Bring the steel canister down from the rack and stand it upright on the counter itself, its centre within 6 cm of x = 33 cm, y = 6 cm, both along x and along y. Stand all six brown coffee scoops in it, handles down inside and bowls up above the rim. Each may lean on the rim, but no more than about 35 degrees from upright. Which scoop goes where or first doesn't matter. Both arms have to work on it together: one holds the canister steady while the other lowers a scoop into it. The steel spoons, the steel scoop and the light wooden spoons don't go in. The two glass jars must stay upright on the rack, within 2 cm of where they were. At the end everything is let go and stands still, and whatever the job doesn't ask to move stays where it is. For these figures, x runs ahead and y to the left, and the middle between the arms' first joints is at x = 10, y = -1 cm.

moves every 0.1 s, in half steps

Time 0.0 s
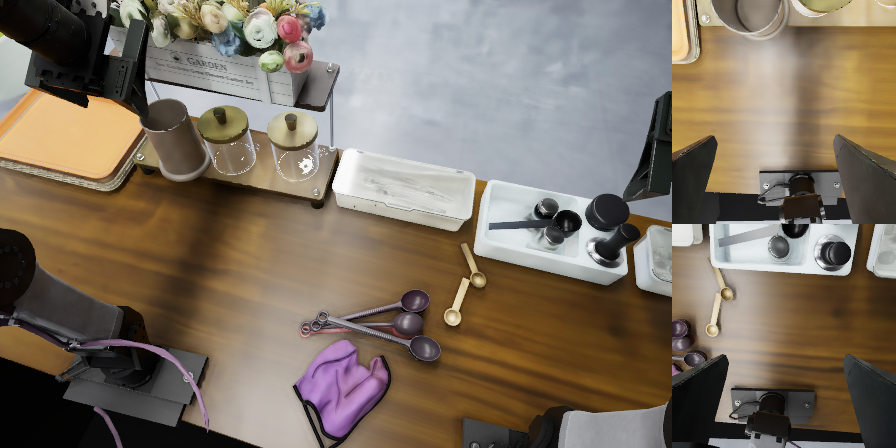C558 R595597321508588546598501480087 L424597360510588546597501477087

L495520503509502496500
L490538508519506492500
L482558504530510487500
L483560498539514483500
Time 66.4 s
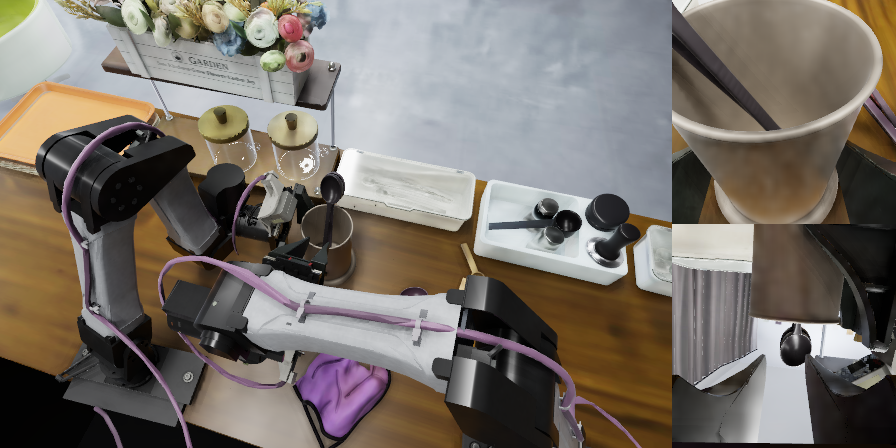C558 R492634324531564570406507534029 L498660336598507479479501402084

R527488490482534541500
R538492496478536540500
R540488497476536540500
R538484496476536542500
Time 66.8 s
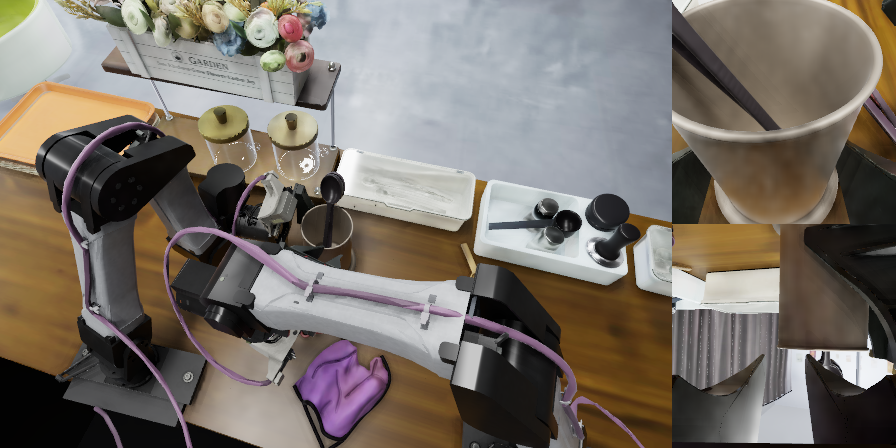C558 R497640322533578553413503550029 L498660336598507479479501402084

R535476492477536546500
R535470490480536547500
R536472488479534545505
R538480486479534543505
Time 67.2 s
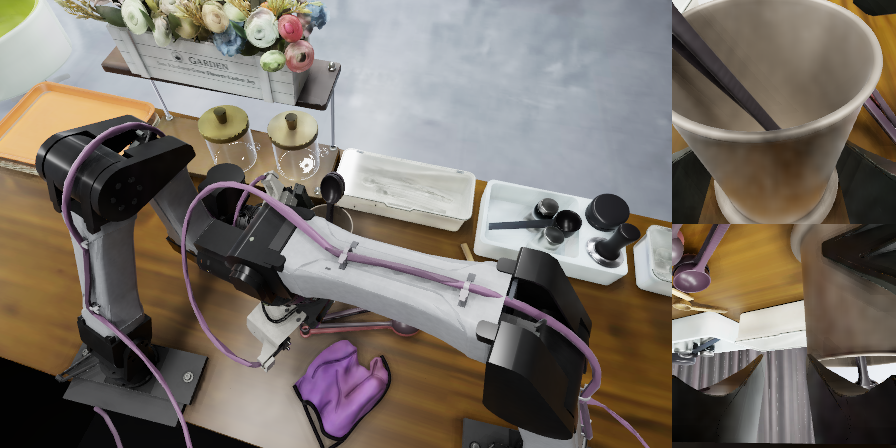C558 R502641321525590534424497565032 L498660336598507479479501402084

R539490483476534542506
R535494482476534542500
R533496481476534542500
R530496479476532542500
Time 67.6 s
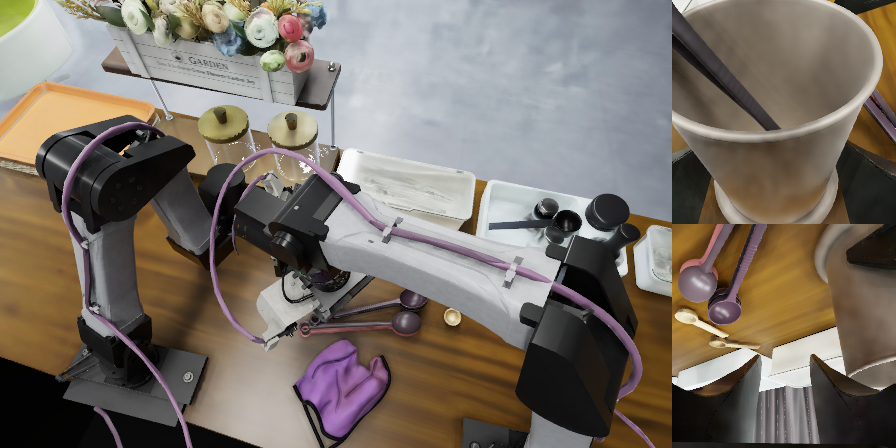C558 R508644319514598516437496578036 L498660336598507479479501402084

R530496477477532544505
R528498478477532544505
R526498476477532544506
R524498476477532544500
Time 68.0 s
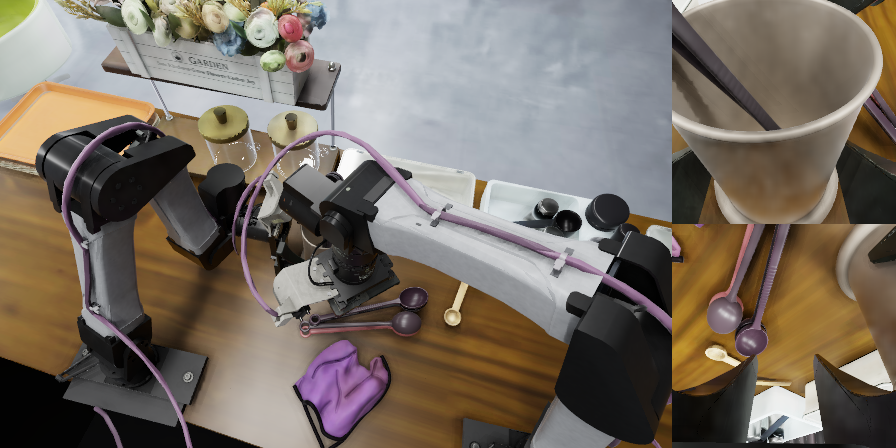C558 R512648316496600501452497588043 L498660336598507479479501402084

R523500475477530544500
R521500475477530544500
R516508478480526539505
R510512481485520534505
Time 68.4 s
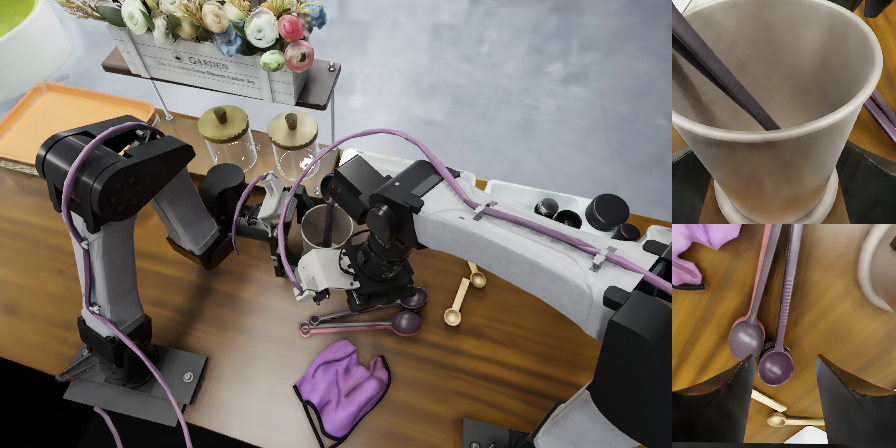C558 R516653314477597490466502594047 L498660336598507479479501402084

R508512482489516527500
R507502486494512520500
R505496493499508515500
R502494498504506511500
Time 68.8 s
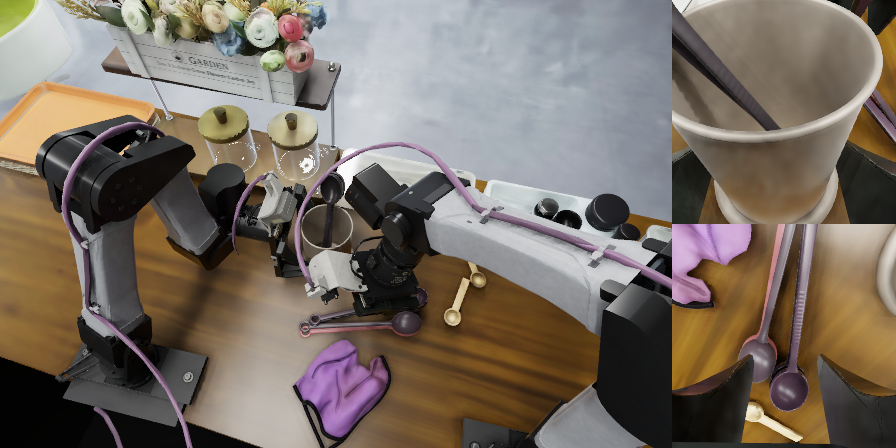C558 R516658311469594484471506595048 L498660336598507479479501402084

R504496499506506507500
R506496501507506505500
R507496503507506505500
R507498503507504505500
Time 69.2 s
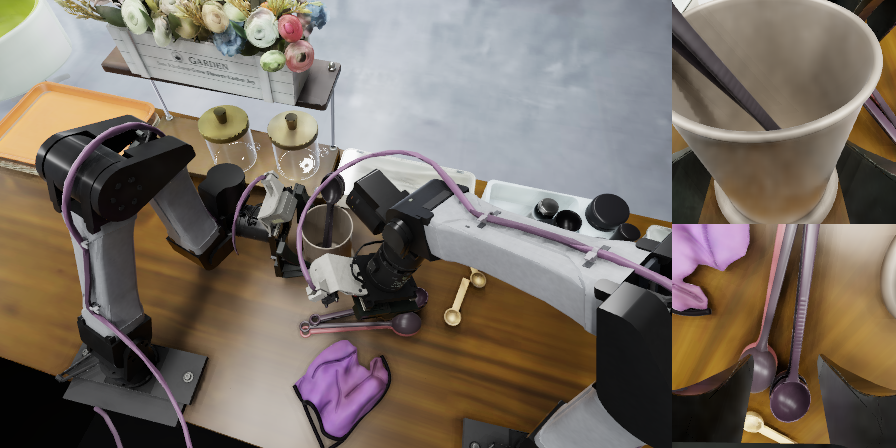C558 R516661311468593485471506596048 L498660336598507479479501402084

R507494503507504505500
R507490505507504503500
R507486505507504503500
R507484505507504503500
R505484505507504503500
R505484505507504503500
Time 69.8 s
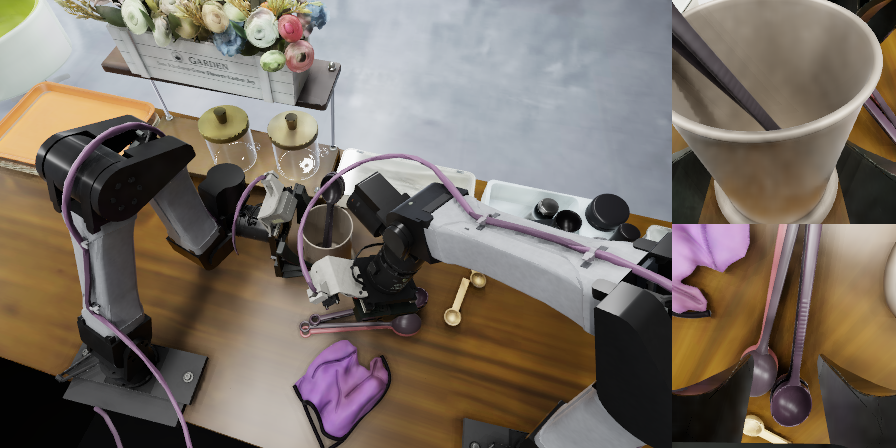C558 R516661311467593485471506596048 L498660336598507479479501402084

R505484505507504503500
R506488507507504503500
R505494505
R504500501
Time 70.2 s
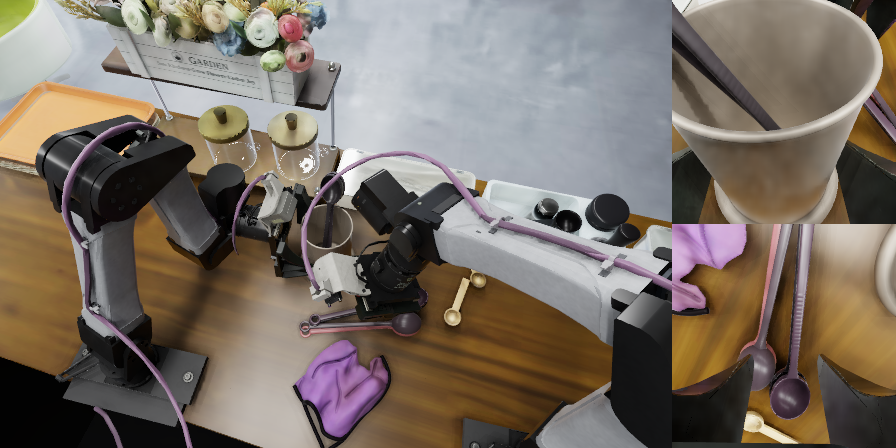C558 R517659311465593488473503596048 L498660336598507479479501402084

hold
hold
hold
hold
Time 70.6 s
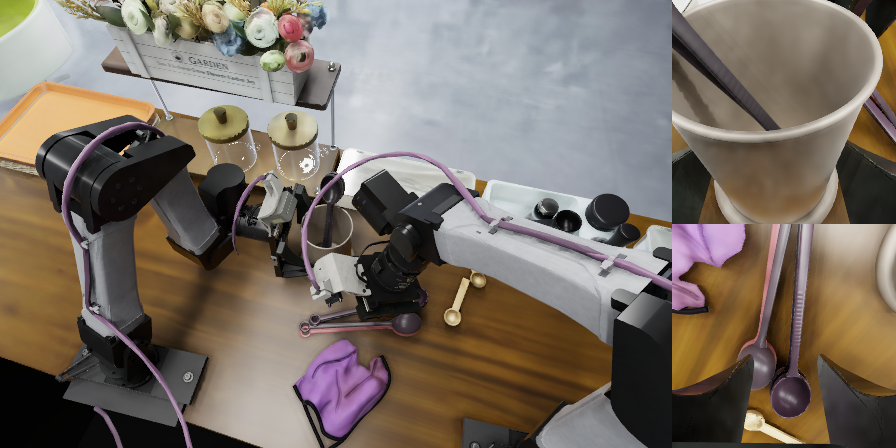C558 R517660311466593488473503596048 L498660336598507479479501402084

hold
R502510508500508500487
R503522516500516500487
R506534511498516498484
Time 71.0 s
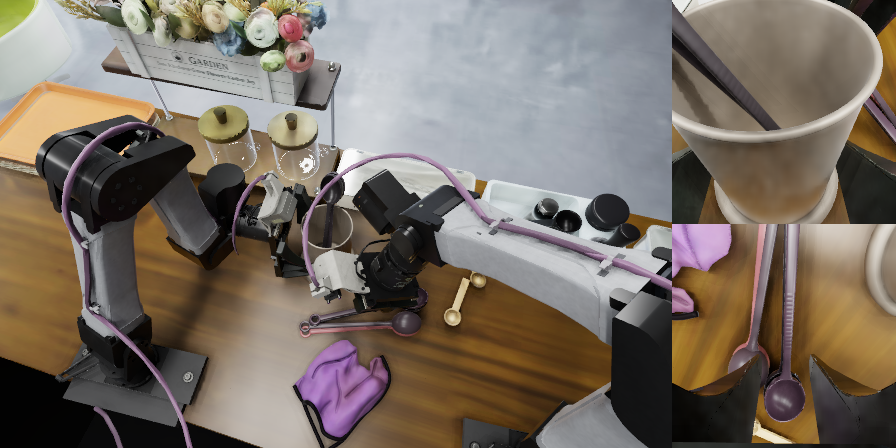C558 R517661313464593492477500597034 L498660336598507479479501402084

R509544502495510497491
R507550496493504495493
R507552494493502495500
R507550494493502495500
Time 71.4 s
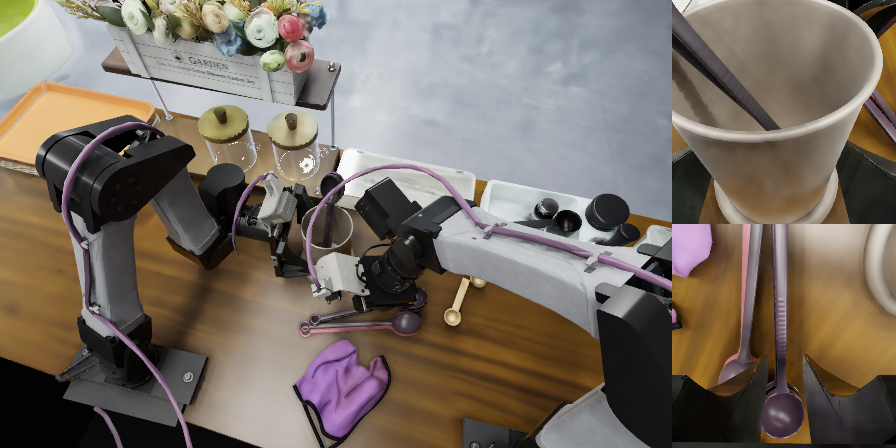C558 R517666314463593494479499598026 L498660336598507479479501402084

R507546492493502495500
R507534494493502495486
R507526494492500493486
R505522495493500495492
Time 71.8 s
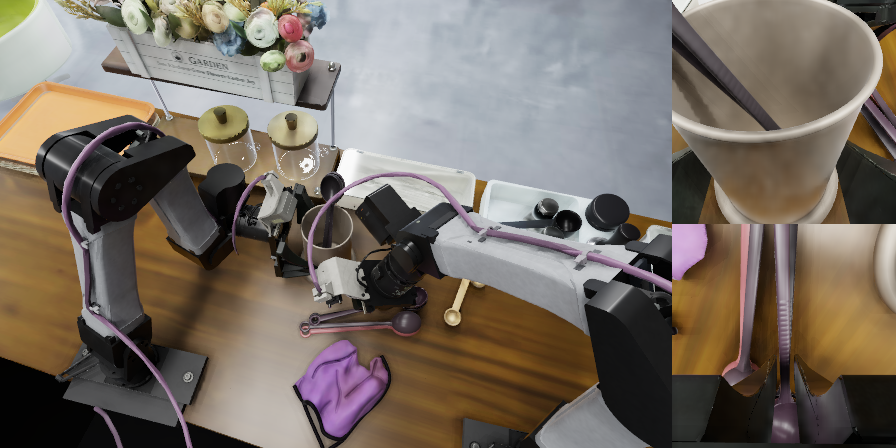C558 R517668314463593493480499598013 L498660336598507479479501402084

R505520497493500495500
R505520497493500495500
R503520497493500495500
R503518497493500495500
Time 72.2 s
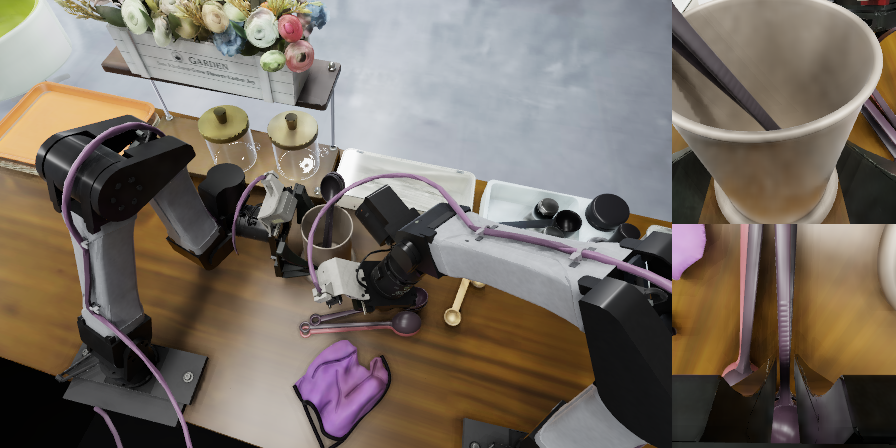C558 R517670313464593492480501598013 L498660336598507479479501402084

R503512497
hold
hold
hold
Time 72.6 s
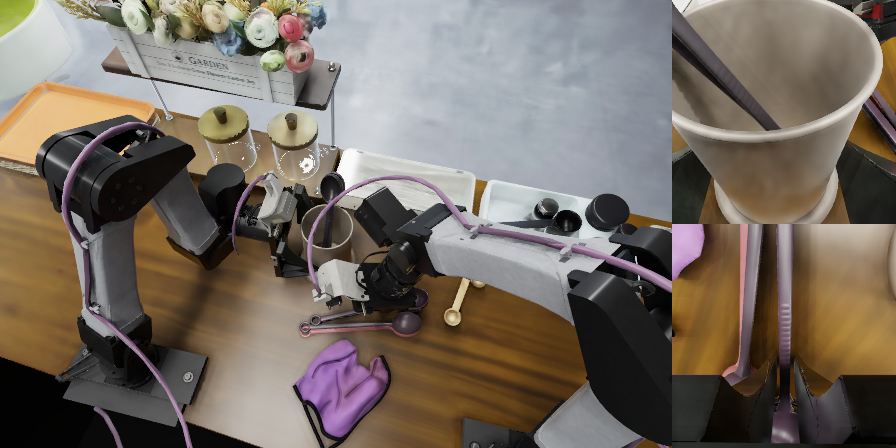C558 R518671313465593491480502598013 L498660336598507479479501402084

R498498502500500500487
R497498503500500502487
R497498503502500502489
R498498500500500500489
R500498500500500500489
R495482505502500502490
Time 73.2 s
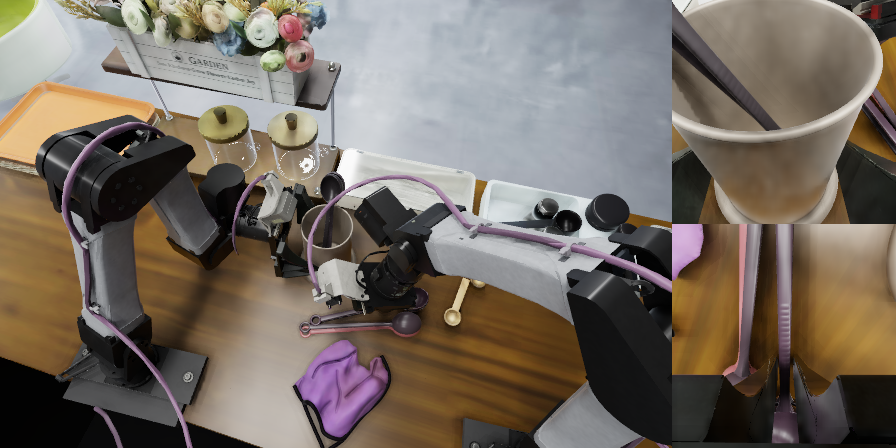C558 R518671313465593491480503598012 L498660336598507479479501402084

R492466510505500505490
R490436512507500505490
R490410512508500507490
R487420515512500508490
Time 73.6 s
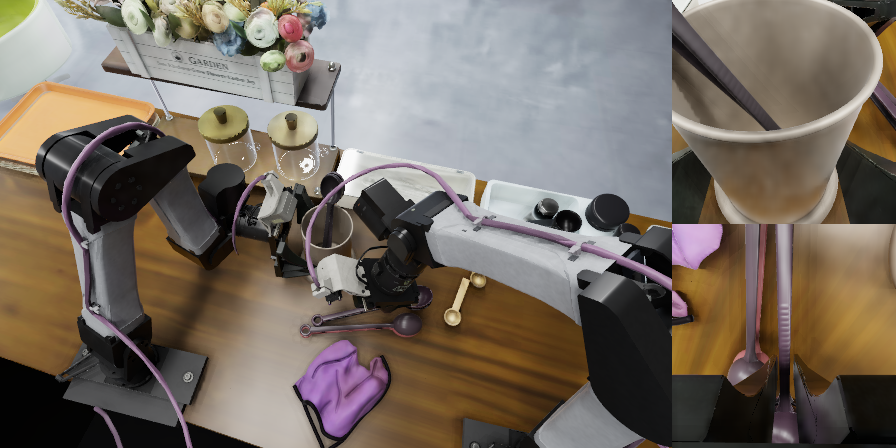C558 R518665313467594488480506598012 L498660336598507479479501402084

R484440520515500511490
R490462512512500508490
R495474505508500507490
R493474508508500507490
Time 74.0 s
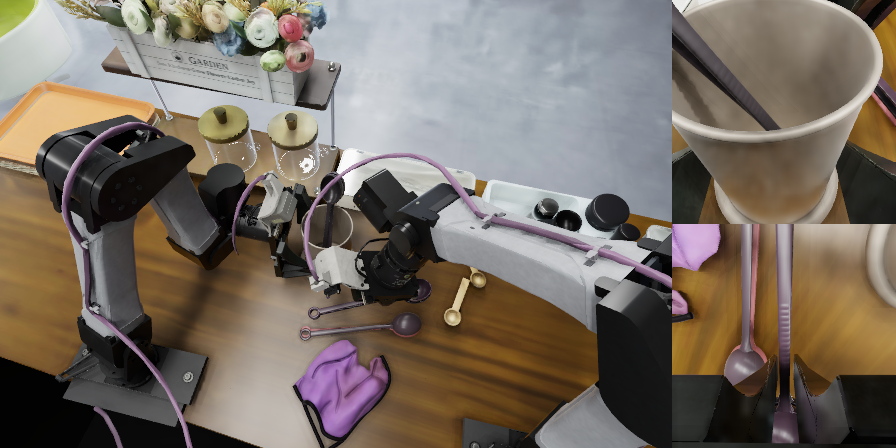C558 R517662314465593490480503598012 L498660336598507479479501402084

R493474508508500507490
R495476505507500505490
R495482505505500503490
R497490503
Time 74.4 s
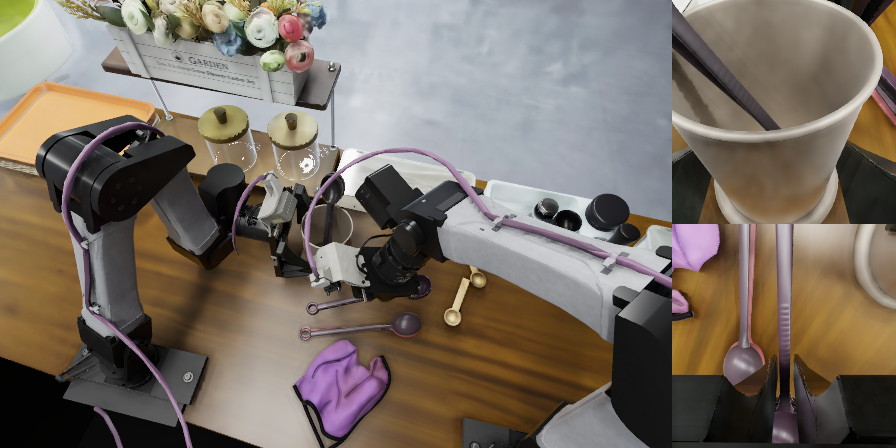C558 R517659315463593493480500598012 L498660336598507479479501402084

hold
hold
hold
R497474507507494494490
R497448515514488487490
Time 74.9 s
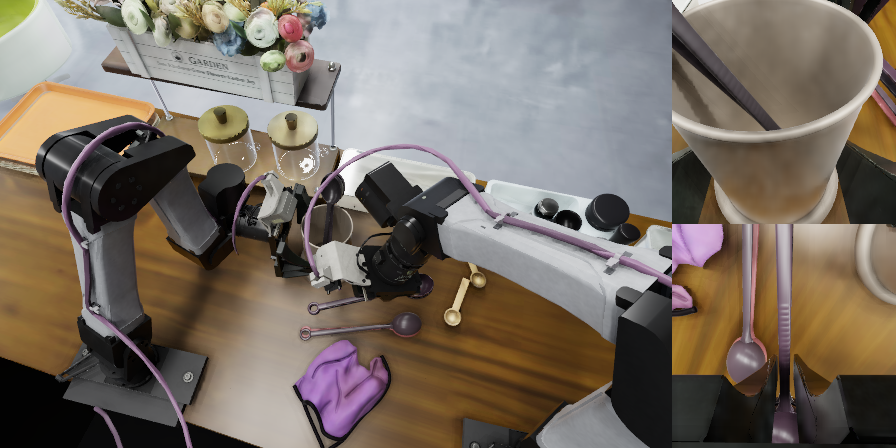C558 R518657315466594492480501598012 L498660336598507479479501402084

R490416531524480480490
R486400540534472476490
R485404544537468472490
R489416545538468467490
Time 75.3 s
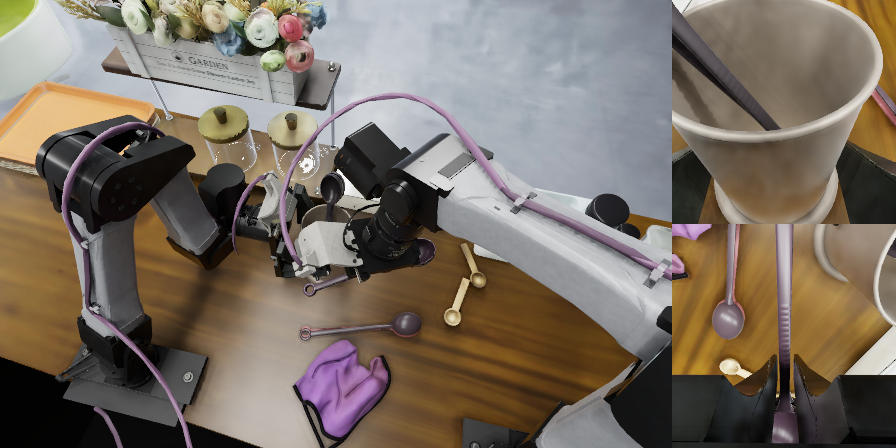C558 R516638320475597503469489594012 L498660336598507479479501402084

R490432547537468461490
R490446547534468458490
R490456547534468458490
R488458548534466458490
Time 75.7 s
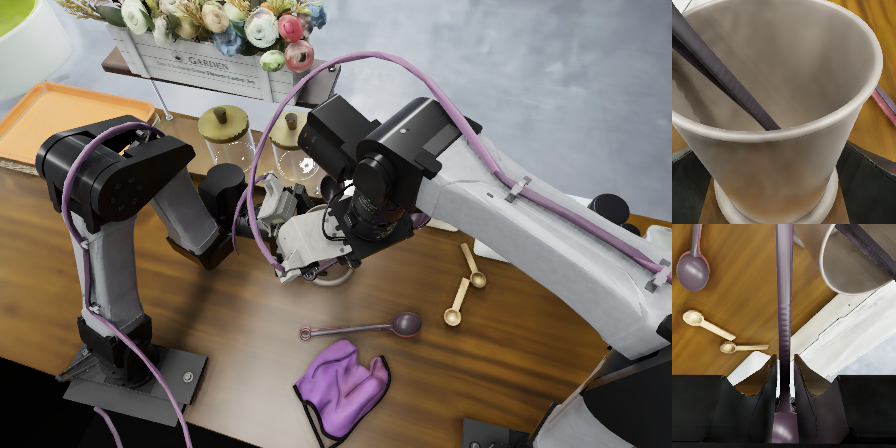C558 R514625325490598518453479586012 L498660336598507479479501402084

R485460544533466456490
R483464545533468454490
R481470543535468454490
R480472541535468454490
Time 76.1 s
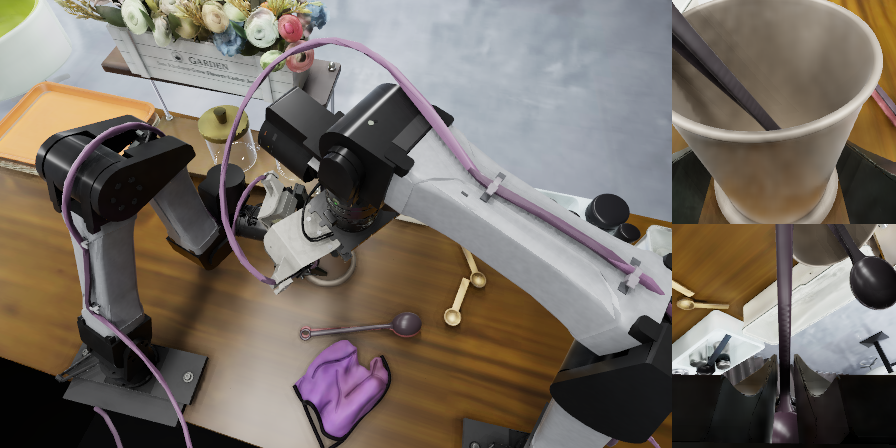C558 R510617330502594534437475574012 L498660336598507479479501402084

R479474537535468452490
R477476538535470452490
R475480534534470450490
R472480533534472450490
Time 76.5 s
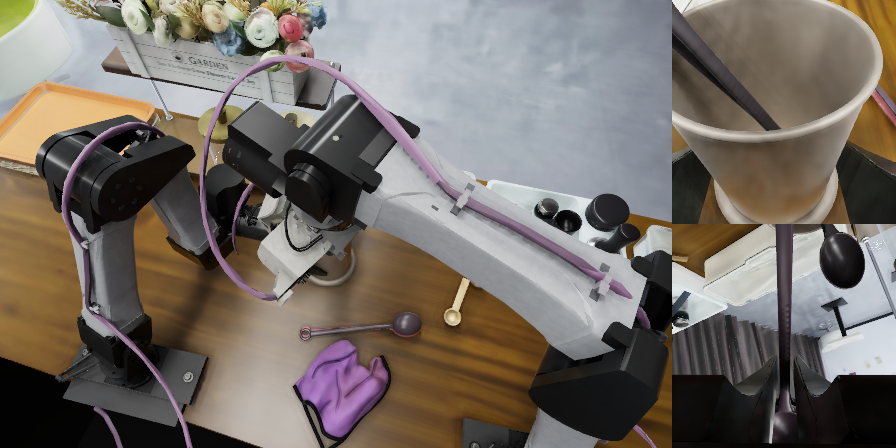C558 R507611334513586550423477560012 L498660336598507479479501402084

R469480529536472447490
R469480527536472447490
R464480524538472447490
R463482520538474447490
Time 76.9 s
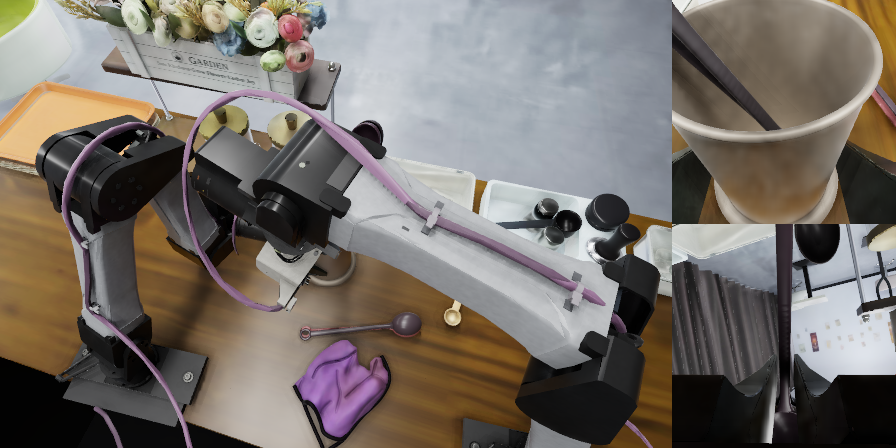C558 R503605336519572566413482545012 L498660336598507479479501402084

R466514513534478448490
R469546507531482446490
R482576500521488455490
R493588495513492464490
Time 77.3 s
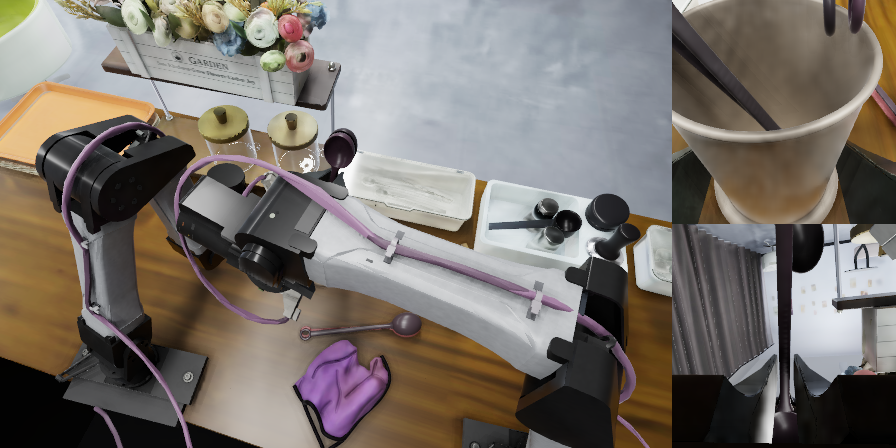C558 R498611337524559577407490536012 L498660336598507479479501402084

R500592492507496474490
R504592489504498479490
R502586489504498483490
R502578489503498487490
